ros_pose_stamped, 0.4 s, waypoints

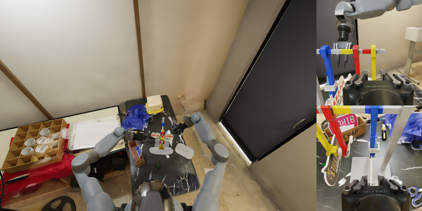R 652 -176 230, 5 57 -82, 100 -8 0, 26. L 523 5 308, -7 -96 -26, -100 8 0, 31. Camera -47 -12 1398, 66 -1 -75, -1 -100 1
right_pose: {position: {x: 0.6517, y: -0.1764, z: 0.2297}, orientation: {x: -0.701, y: -0.646, z: -0.222, w: 0.203}}
right_gripper: {position: 0.0258}
left_pose: {position: {x: 0.5225, y: 0.0054, z: 0.3081}, orientation: {x: 0.539, y: -0.583, z: 0.414, w: 0.445}}
left_gripper: {position: 0.0308}

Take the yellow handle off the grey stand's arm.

right_pose: {position: {x: 0.6516, y: -0.1764, z: 0.2296}, orientation: {x: -0.701, y: -0.646, z: -0.222, w: 0.203}}
right_gripper: {position: 0.0255}
left_pose: {position: {x: 0.5162, y: -0.0515, z: 0.2896}, orientation: {x: 0.539, y: -0.583, z: 0.413, w: 0.445}}
left_gripper: {position: 0.0322}
